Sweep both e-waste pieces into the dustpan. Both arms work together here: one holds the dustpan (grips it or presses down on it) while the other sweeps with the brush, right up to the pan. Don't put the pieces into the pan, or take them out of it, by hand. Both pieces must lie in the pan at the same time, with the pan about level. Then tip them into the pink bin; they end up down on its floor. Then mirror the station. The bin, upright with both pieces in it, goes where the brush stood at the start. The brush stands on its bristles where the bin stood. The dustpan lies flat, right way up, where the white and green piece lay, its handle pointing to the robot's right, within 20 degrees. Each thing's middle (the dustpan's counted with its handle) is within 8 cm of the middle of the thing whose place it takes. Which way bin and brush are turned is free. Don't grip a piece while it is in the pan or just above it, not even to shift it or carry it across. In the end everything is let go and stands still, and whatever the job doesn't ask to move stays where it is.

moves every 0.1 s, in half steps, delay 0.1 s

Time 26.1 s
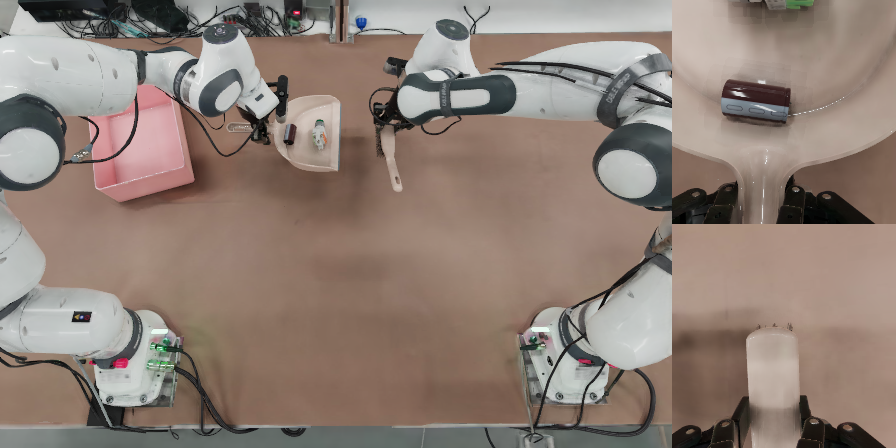C569 R528736405475597499597525503039e607615322 L443738401508600498504498400026e381611318

R420506433500500493490 L356450499504486492490
R397508412502504489490 L356452496506486491490
R384510400503504486490 L361452496506486491490
R382512401505504482490 L364454496506486491490
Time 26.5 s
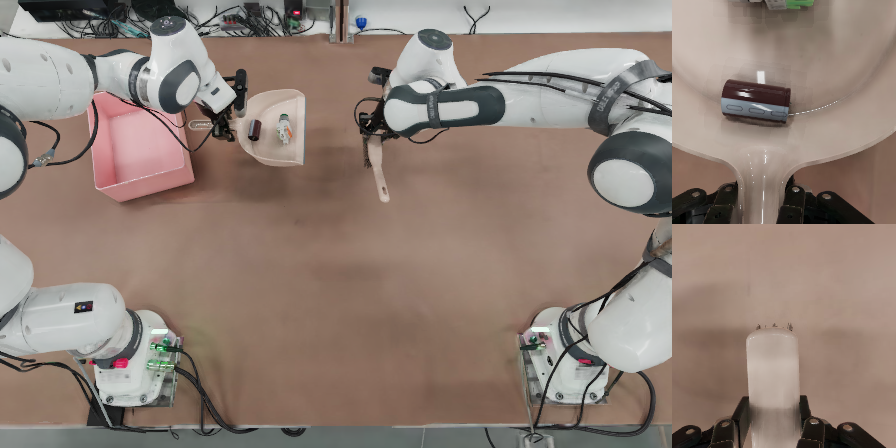C569 R517736395475597497597525504039e604616320 L419733400509600498508497400026e375604309

R385514408505504482490 L363456499506486494490
R387516419505504482490 L362456502506486494490
R387518426505504482490 L361456500506486494490
R384522430505504482490 L360454501504486495490
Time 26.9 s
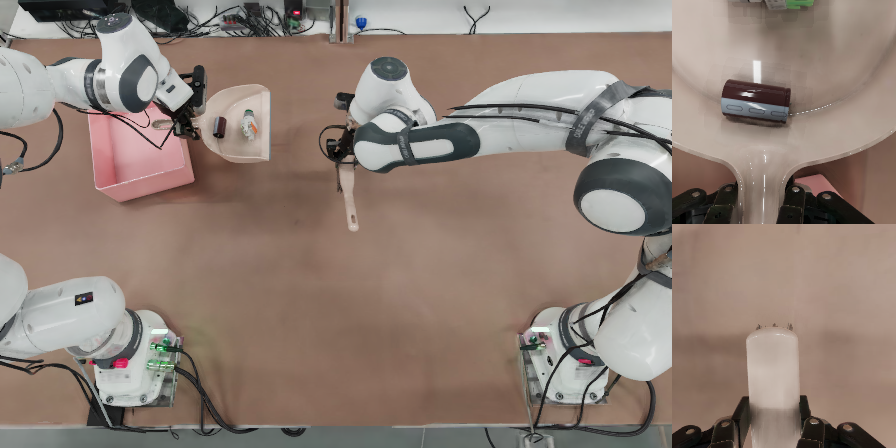C569 R498736376480598497598520505039e595616314 L397729399510600499512498401026e371600301

R382526434507504481490 L359454500504486495490
R381530435507504481490 L359452500503486493490
R382534437507506481490 L360452501503486493490
R384536440508506483490 L361454503504486492490
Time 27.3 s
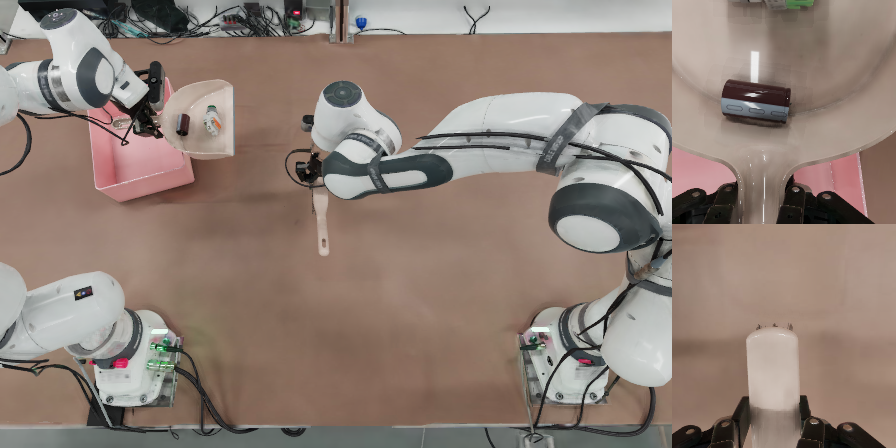C569 R482737361485599496599515505039e586621310 L374725397509600500517498401026e369598295

R398540454509506485490 L360454506506486494490
R411544467509504485490 L361456508504486492490
R440554492508504487490 L361456510504486492490
R461562509509506489490 L358456514504486492490
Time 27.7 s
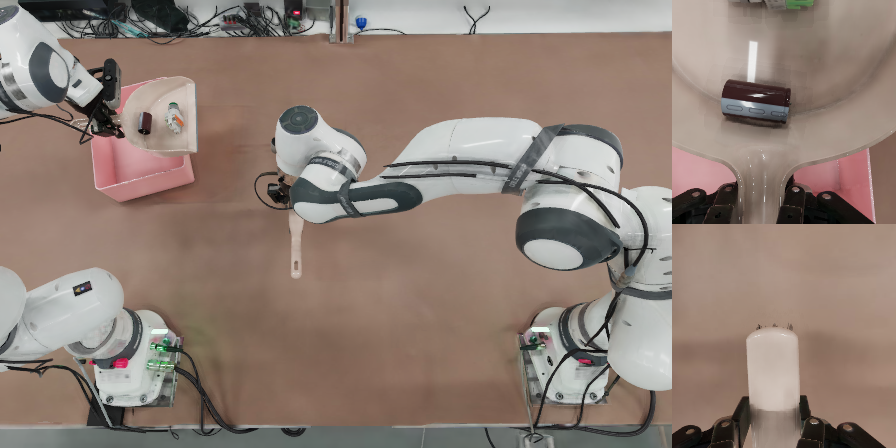C569 R468740349489599495599511505039e577629308 L351721394509600500522498402026e366597292

R479566523511506491490 L363460518504488492490
R490564525512506492490 L367468520504488492490
R492554524512506492490 L387482524504490492490
R490546521511504495490 L403498528504490492490
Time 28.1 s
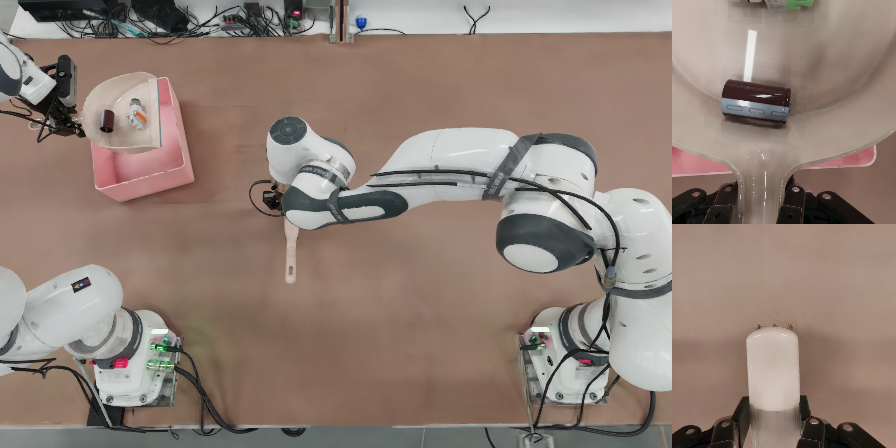C569 R465748348491599494599509505039e573635308 L330716392509600501526499404026e363597291

R489532519511504495490 L435520533503492493490
R488524518511504495490 L461536535503494493490
R488518518511504495490 L481532537503496493490
R488514518511504495490 L486520538504498495490
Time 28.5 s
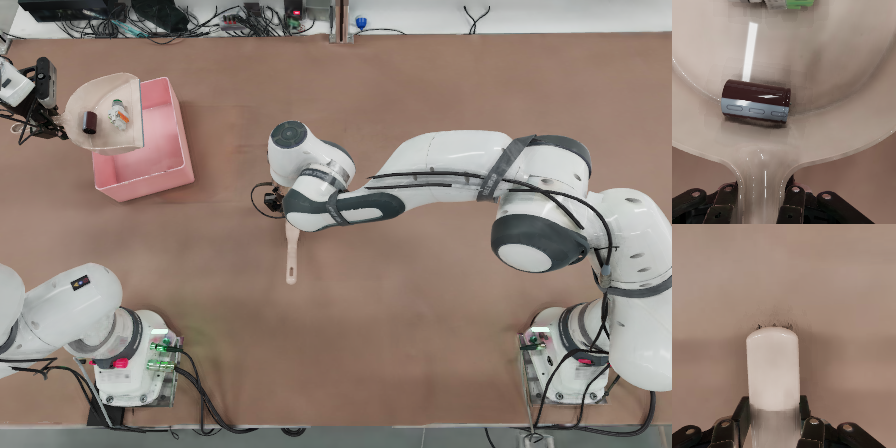C569 R466751348492599494600509504039e572637309 L321718390510599501529498404026e359598293

R489514517511504495490 L486508540507498496490
R489516517511504495490 L486498540508496497490
R491516515511504495490 L485496539508496497490
R491516515511504495490 L485496539508496497490
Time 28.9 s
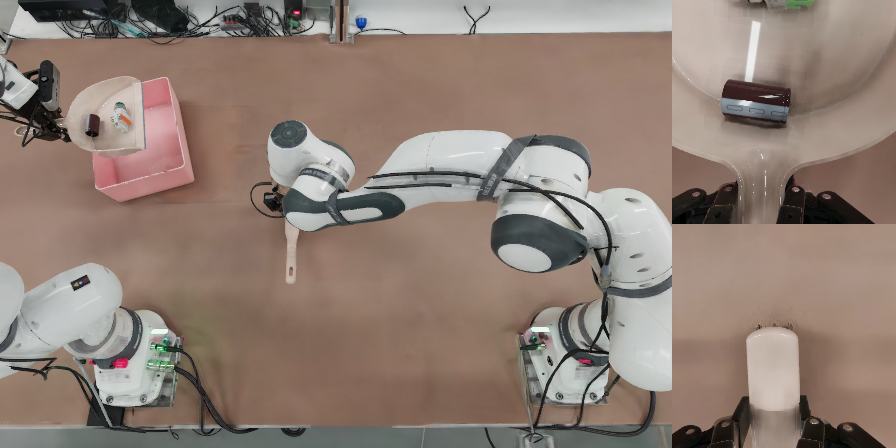C569 R465751348491599494600509504039e572637309 L321720391511599500528497404026e358599295

R491516515511504495490 L486498538508496497490
R491516515511504495490 L486498538508496497490
R491516515511504495490 L485498536508496497490
R490516514509504496490 L485498536506496498490
R492514510508502497490 L487498535506496498490
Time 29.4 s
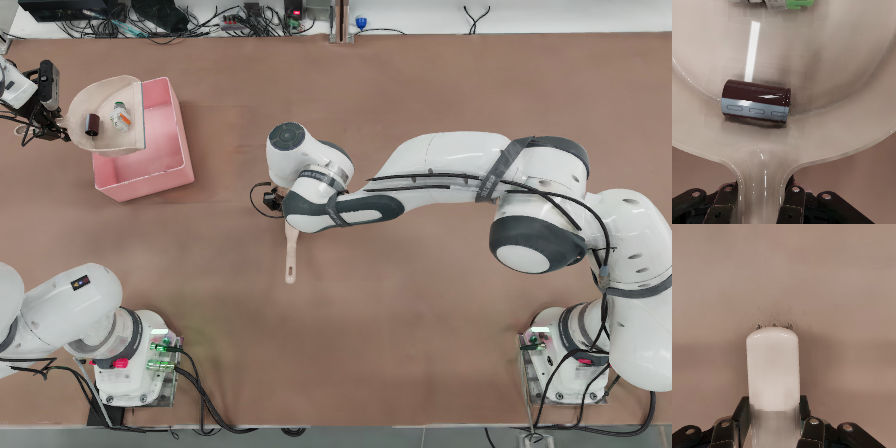C569 R465752349492600497600508504039e572637309 L321720391511599500528497404026e358599295

R496508508 L487498535506496498490
R497502507 L487498535506496498490
R500498507 L487498535506496498490
R500498507 L487498535506496498490
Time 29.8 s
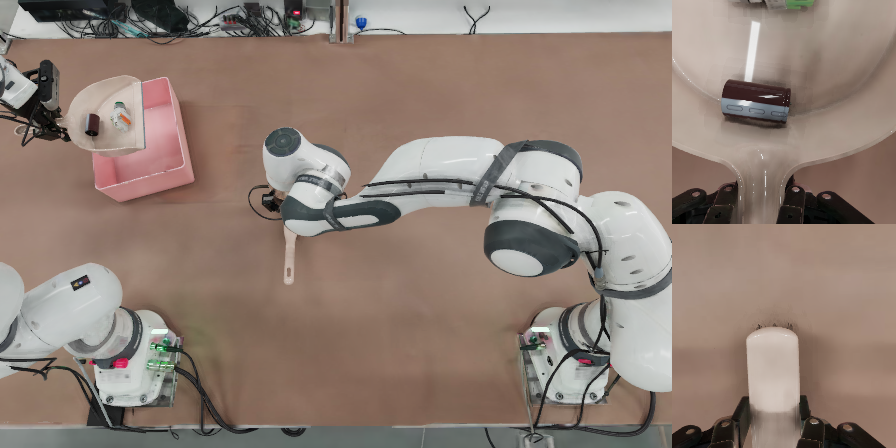C569 R464753350493600499600507504039e571639308 L321720391511599500528497404026e358599295

R501498504 L488500532505496497490
R501500504 L492504524504496495490
R501500504 L497504517502496496490
R502500503 L498504508
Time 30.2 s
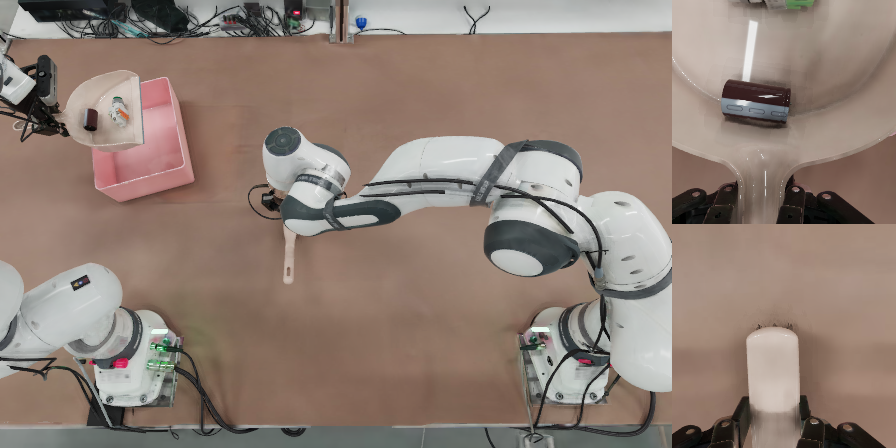C569 R464753350493600499600507504039e571639308 L319720394511599502529499404026e357599296

R502500503 L499500506
R502500503 L501500504
R502500503
R502500503
hold
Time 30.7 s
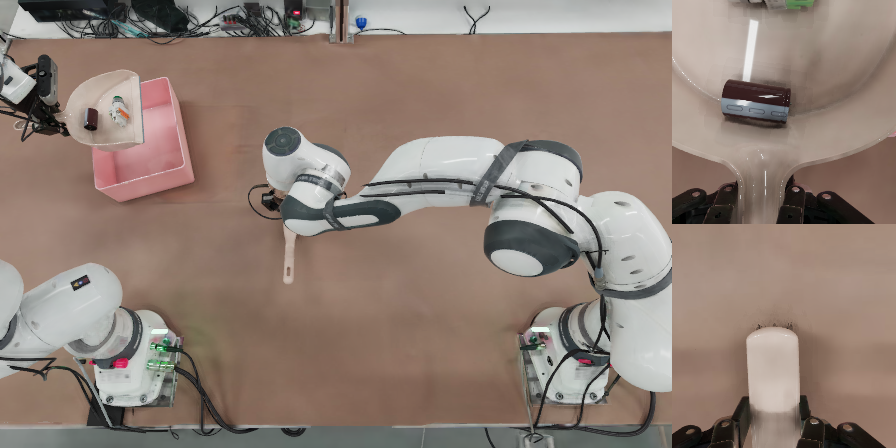C569 R464753350493600500600507504039e571639308 L319720395511599502529499404026e357600297

hold
hold
hold
hold
